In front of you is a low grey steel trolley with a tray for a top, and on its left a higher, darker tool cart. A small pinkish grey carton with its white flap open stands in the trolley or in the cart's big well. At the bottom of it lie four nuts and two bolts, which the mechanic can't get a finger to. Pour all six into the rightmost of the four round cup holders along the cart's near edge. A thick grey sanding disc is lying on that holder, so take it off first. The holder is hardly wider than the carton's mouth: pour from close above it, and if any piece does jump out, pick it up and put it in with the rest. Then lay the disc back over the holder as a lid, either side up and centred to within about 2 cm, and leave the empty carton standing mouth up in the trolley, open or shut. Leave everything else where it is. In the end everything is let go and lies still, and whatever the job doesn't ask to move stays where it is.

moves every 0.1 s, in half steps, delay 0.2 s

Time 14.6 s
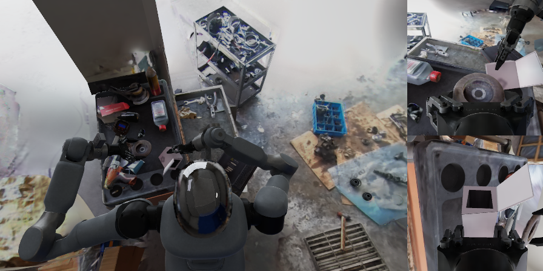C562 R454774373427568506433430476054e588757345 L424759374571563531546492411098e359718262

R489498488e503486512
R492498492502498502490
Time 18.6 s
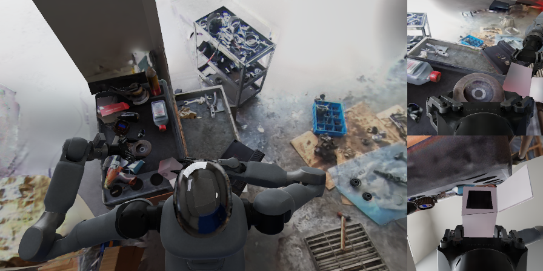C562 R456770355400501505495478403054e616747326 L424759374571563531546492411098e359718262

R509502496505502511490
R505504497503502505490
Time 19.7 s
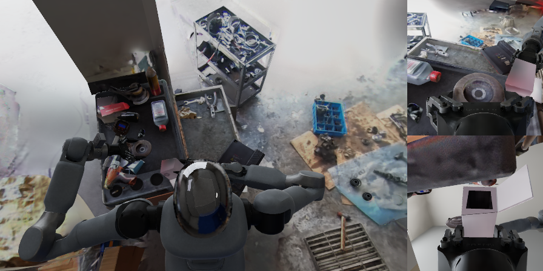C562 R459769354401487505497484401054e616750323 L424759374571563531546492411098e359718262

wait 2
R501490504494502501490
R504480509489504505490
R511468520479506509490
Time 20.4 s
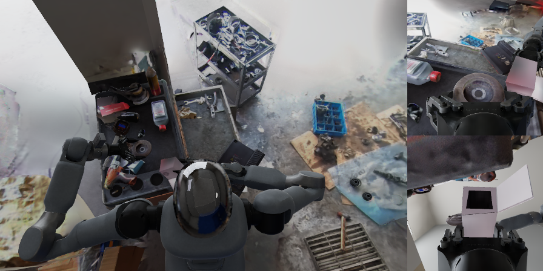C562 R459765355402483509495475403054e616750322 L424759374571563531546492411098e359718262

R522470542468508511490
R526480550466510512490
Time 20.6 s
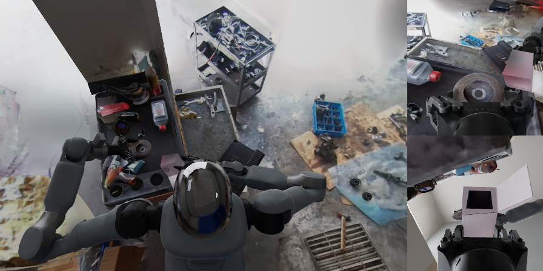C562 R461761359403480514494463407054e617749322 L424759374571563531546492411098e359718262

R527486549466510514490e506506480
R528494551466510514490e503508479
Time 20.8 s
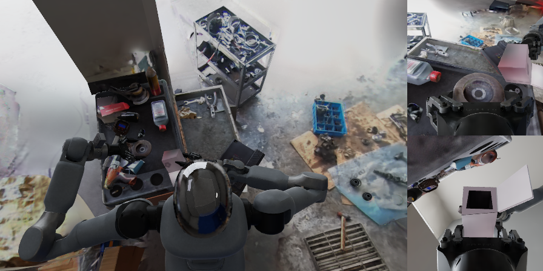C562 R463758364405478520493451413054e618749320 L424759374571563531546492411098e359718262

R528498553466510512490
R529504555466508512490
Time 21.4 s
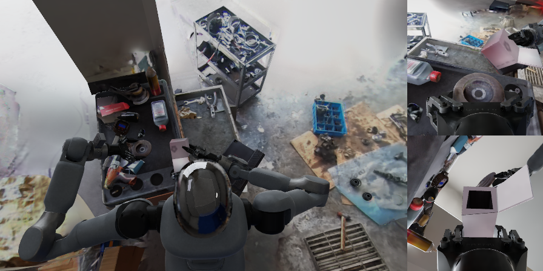C562 R471758380411475539495421439054e618751317 L424759374571563531546492411098e359718262

R528514553466510514490
R526512552466508514490
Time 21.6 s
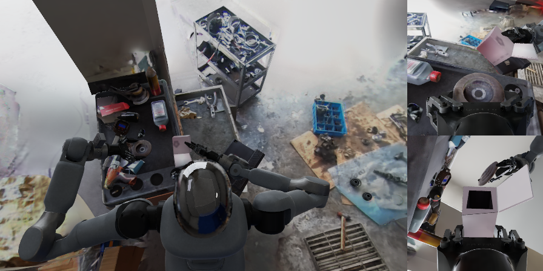C562 R474759386414477546497413450054e618751316 L424759374571563531546492411098e359718262

R524512550466508512490
R524516550466510512490
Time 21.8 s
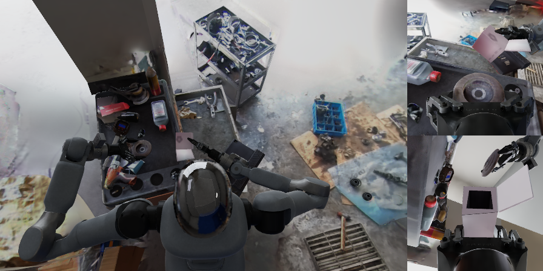C562 R477760391417479551500408462054e618751315 L424759374571563531546492411098e359718262

R523516548466510514490
R523518546468508513490
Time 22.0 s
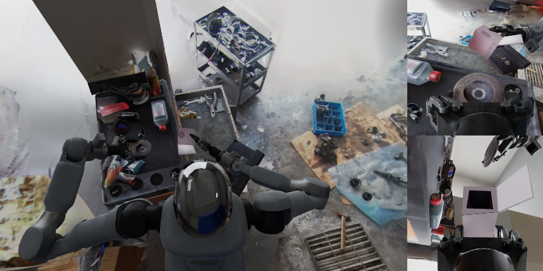C562 R479762397420482557503403474054e618752314 L424759374571563531546492411098e359718262

R523520546468508513490
R522524544468508513490
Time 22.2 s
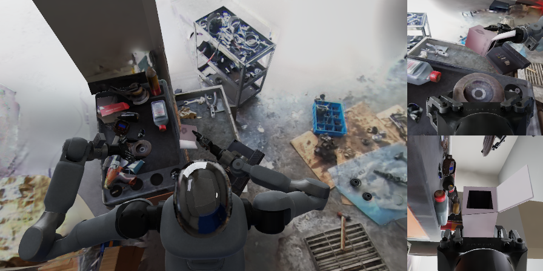C562 R481764401423486562507401486054e618753314 L424759374571563531546492411098e359718262

R519526541470508513490
R519528541470510513490
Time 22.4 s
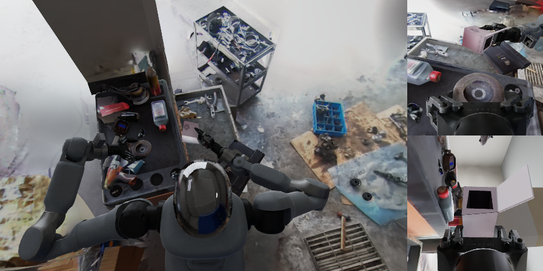C562 R484767406425490566512401498054e617753314 L424759374571563531546492411098e359718262

R519530537470508513490
R518534535470508513490
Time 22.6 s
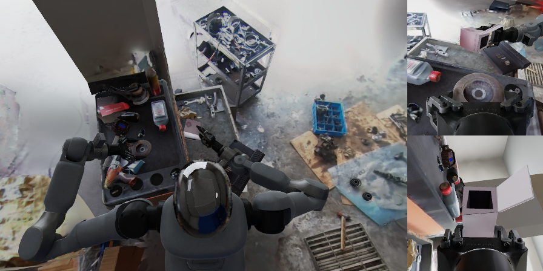C562 R486770410428494569517402509054e617754313 L424759374571563531546492411098e359718262

R518536535470508513490
R515538531468508513490
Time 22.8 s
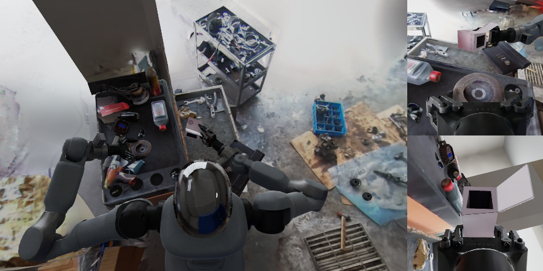C562 R487773413430498571520404517054e616755313 L424759374571563531546492411098e359718262

R515538529468510513490
R512540528470510513490e484522491
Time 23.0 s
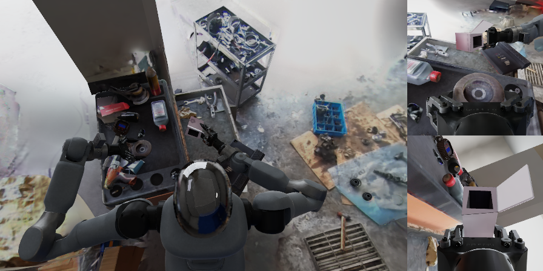C562 R489778416432503573525407528054e615756313 L424759374571563531546492411098e359718262

R510542524470508513490
R511544522468508513490
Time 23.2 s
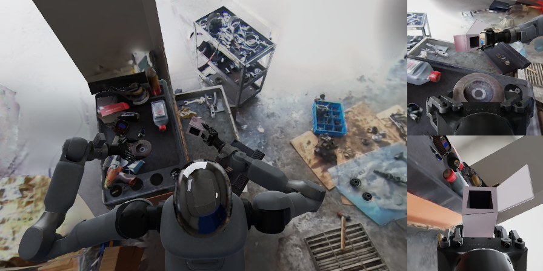C562 R490783419435511575532414540054e613758313 L424759374571563531546492411098e359718262

R513544522470510513490
R510546518470510513490
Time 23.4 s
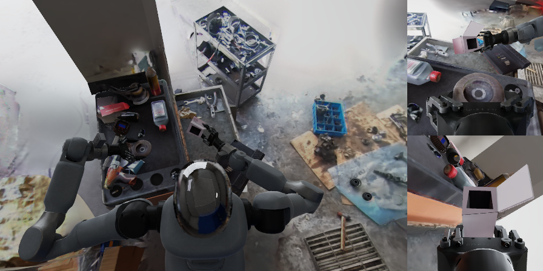C562 R491788421436517575537421549054e612760312 L424759374571563531546492411098e359718262

R507548515468508513490
R507548515470508513490
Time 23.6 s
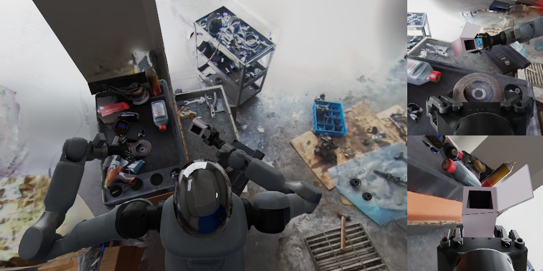C562 R492792423438521575541427555054e611761312 L424759374571563531546492411098e359718262

R507546515470510513490
R507550511470510513490
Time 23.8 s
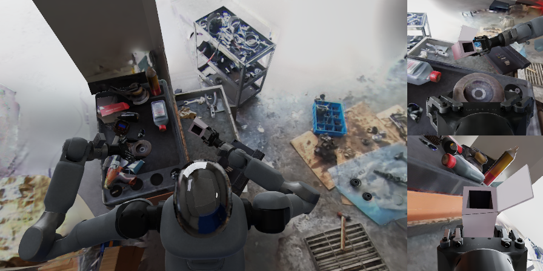C562 R493799424439529574547439563054e609763312 L424759374571563531546492411098e359718262

R504548509470510513490
R506550509468510511490
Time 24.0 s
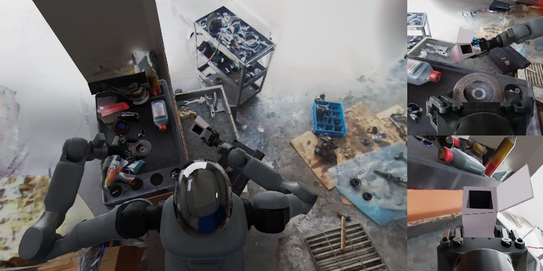C562 R493803424440533573551446567054e607765312 L424759374571563531546492411098e359718262

R504548509468508513490
R505546511470508513490
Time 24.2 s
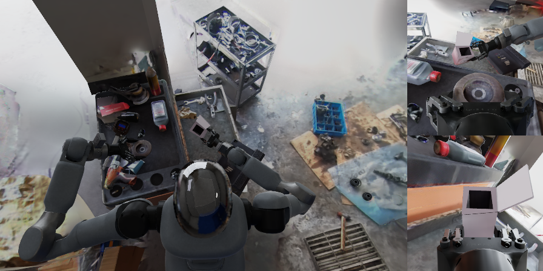C562 R493810425441541569556460572054e605767312 L424759374571563531546492411098e359718262

R507550511470510513490e471522500
R505548511470510513490e471522500
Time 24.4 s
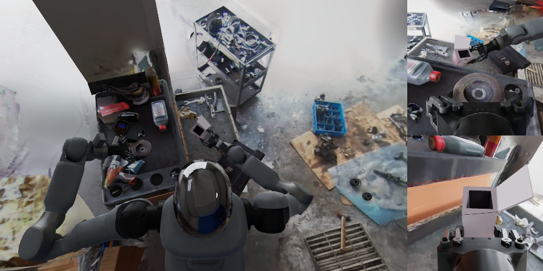C562 R494816425441546566560471575054e602768312 L424759374571563531546492411098e359718262

R505550511468510513490
R507550511472510512490
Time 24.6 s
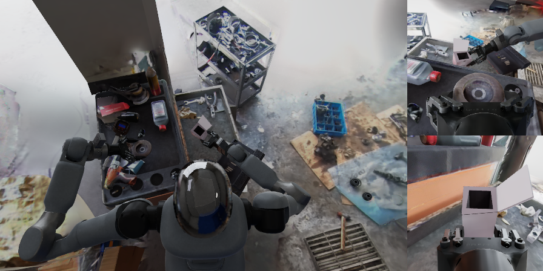C562 R493821425440551562564483575054e600770313 L424759374571563531546492411098e359718262

R507548513477508509490
R507544511487506505490
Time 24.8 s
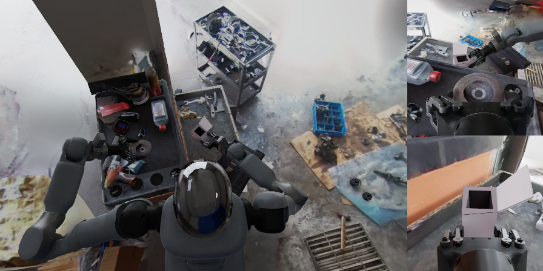C562 R494827426440555558566494574054e597772313 L424759374571563531546492411098e359718262

R507538513495504503490
R504524509
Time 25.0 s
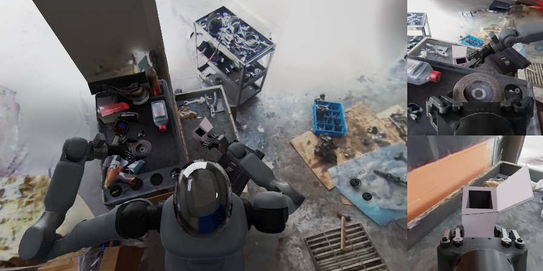C562 R494832426440557556568500573054e595773314 L424759374571563531546492411098e359718262

R503516505
R499506504502500500540
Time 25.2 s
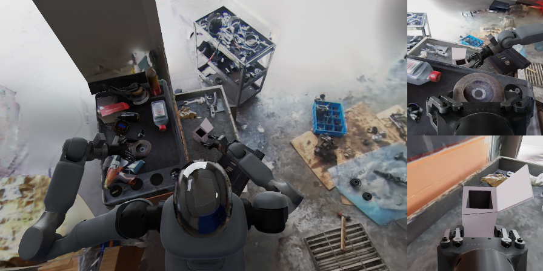C562 R495835427440557556568501573054e594773314 L424759374571563531546492411098e359718262

R499504504500500500540
R501500504500500500540
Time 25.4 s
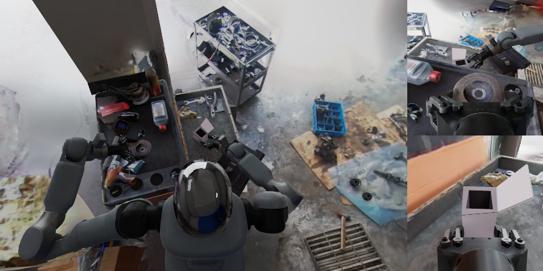C562 R494835427440557556568501573061e594774314 L424759374571563531546492411098e359718262

R505498503500500500521
R510494498500500500509
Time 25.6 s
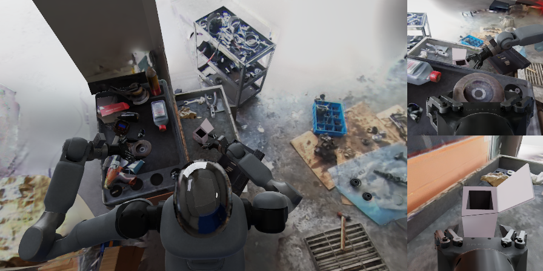C562 R494835427440557556568501573093e593774314 L424759374571563531546492411098e359718262

R515488493
R532476478
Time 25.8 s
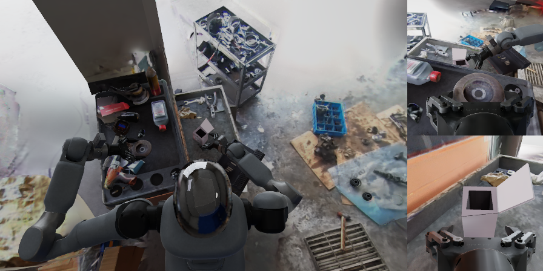C562 R494835427439557556568501573102e594773314 L424759374571563531546492411098e359718262

R545464465
R558448456e571462461
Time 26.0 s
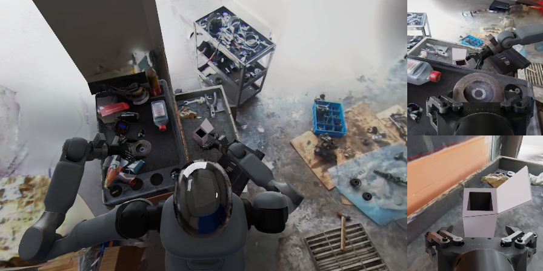C562 R496833424439557555568501573102e597772312 L424759374571563531546492411098e359718262

R561436451e577452458
R559432452
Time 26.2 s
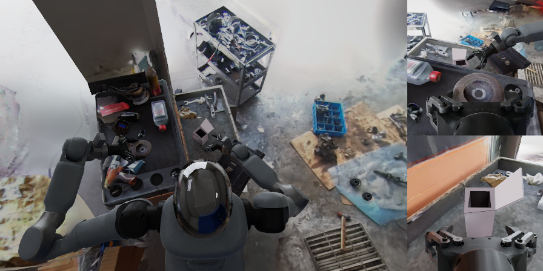C562 R500829421439557555568502573102e601770309 L424759374571563531546492411098e359718262

R553430453
R540444468
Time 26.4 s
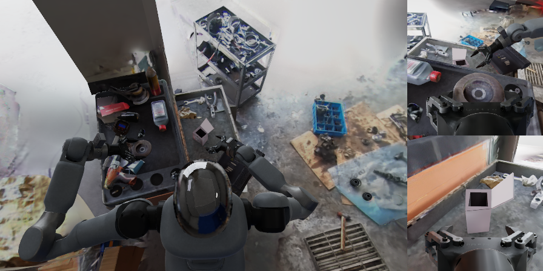C562 R506823416440557555568502573102e608766305 L424759374571563531546492411098e359718262

R529462481
R515482493
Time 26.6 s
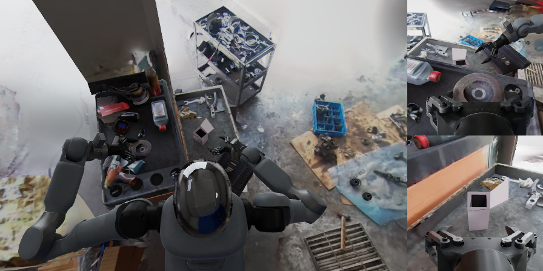C562 R511815411439557555568501573102e614761301 L424759374571563531546492411098e359718262

R508494500e511486502
R505502503e507490505
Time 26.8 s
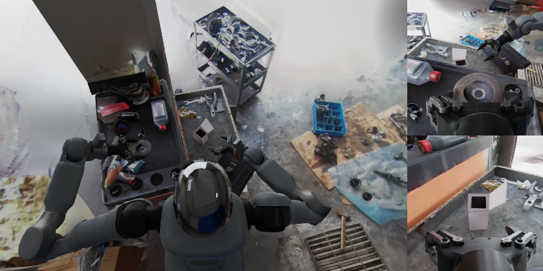C562 R512813410439557555568501573102e616759300 L424759374571563531546492411098e359718262

R505500503
R505500503
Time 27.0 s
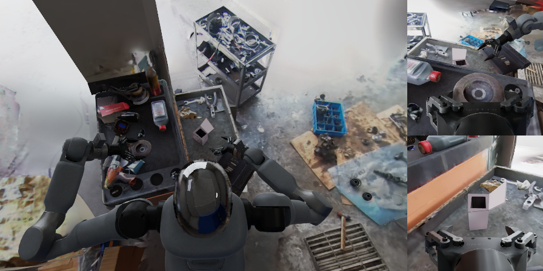C562 R512813410439557555568501573102e617758300 L424759374571563531546492411098e359718262

R507500503
R505500503
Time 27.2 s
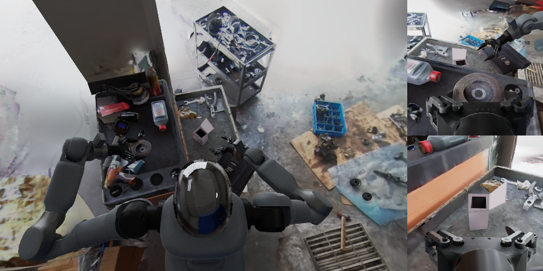C562 R512813410439557555568501573102e617758300 L424759374571563531546492411098e359718262

hold
hold
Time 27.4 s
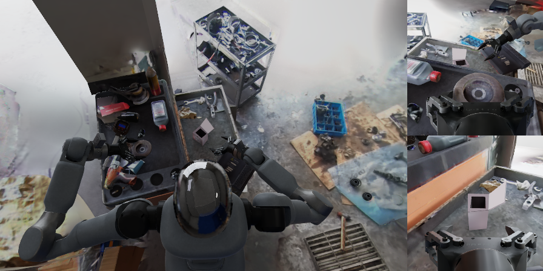C562 R512813410440557556568501573102e617758300 L424759374571563531546492411098e359718262

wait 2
L513508501500506502490e494492512
L545530498503522505490e485468540
L586560489504538507490e476442575
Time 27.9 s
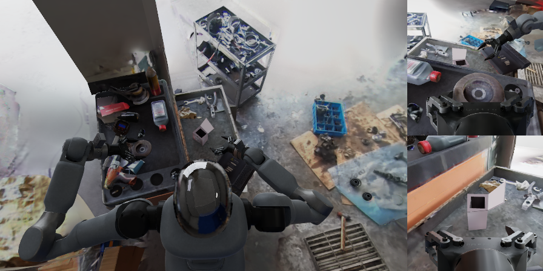C562 R513813410440557556568501573102e617758300 L425760374571563530545492411098e359717264

L615584466502550508490e475422606
L629596436497556505490e484416629
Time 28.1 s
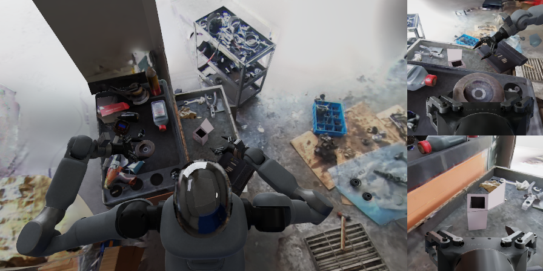C562 R513813410440557556568501573102e617758300 L433765374573565523533496406098e357712271

L626596412494556499490e498420638
L607582402492548494490e511432629
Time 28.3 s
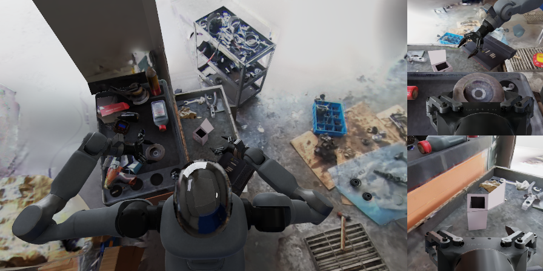C562 R513813410440557556568501573102e617758300 L446775369574566508514497401098e355703283

L572562410490536494490e517444603
L542536441493522497490e515468566
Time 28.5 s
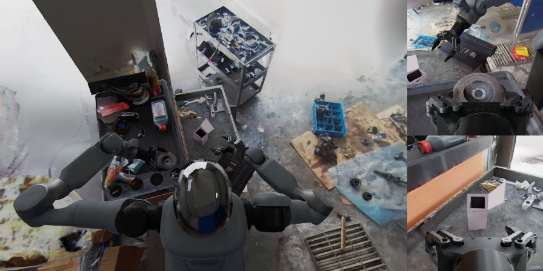C562 R513813410440557556568501573102e617758300 L455781362576565496500495400098e355698293

L517516474498508498490e506488525
L504504491
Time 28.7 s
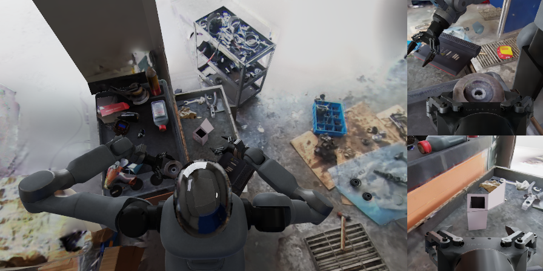C562 R513813410440557556568501573102e617758300 L463787353576563485487492401098e357693303

hold
hold
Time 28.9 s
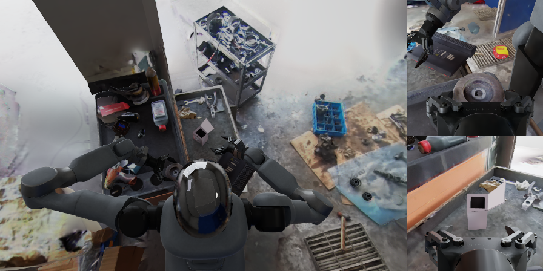C562 R513813410440557556568501573102e617758300 L463788352576563484486492401098e357692304

hold
hold
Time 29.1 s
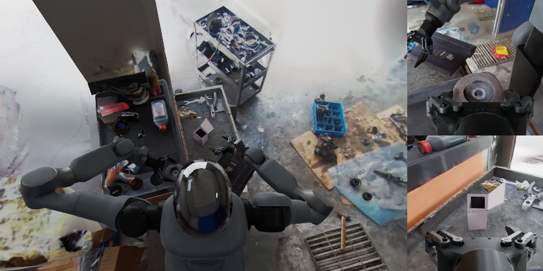C562 R513813410440557556568501573102e617758300 L463788352576563484486492401098e357692305

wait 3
L500506502
L500512502
L498520502
L498524502
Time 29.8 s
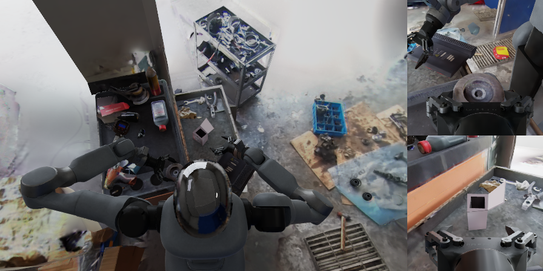C562 R513813410440557556568501573102e617758300 L464788352576563485486493401098e358692305

L498522502
L498518500
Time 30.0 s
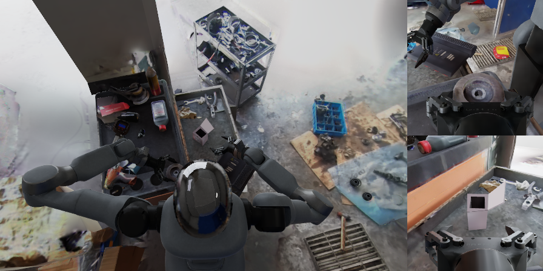C562 R513813410440557556568501573102e617758300 L464790353576563485486493401098e358691307

L498512498498500500514
L498506498498500500505
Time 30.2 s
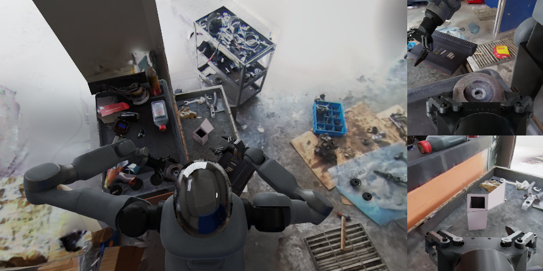C562 R513813410440557556568501573102e617758300 L464792353576563484486493401098e358691308

hold
hold
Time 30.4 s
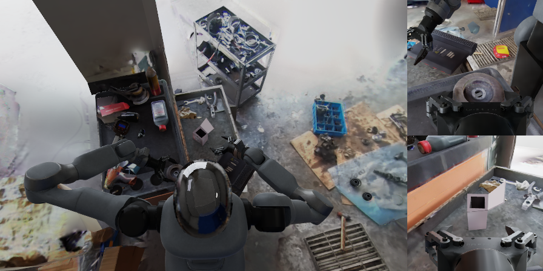C562 R513813410440557556568501573102e617758300 L464792353576563484486492401100e359691309

L492494500
L486486501
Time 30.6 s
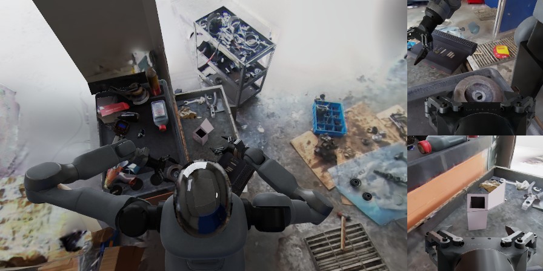C562 R513813410440557556568501573102e617758300 L464792353576563484486492401101e359691309

L471464507
L457446508
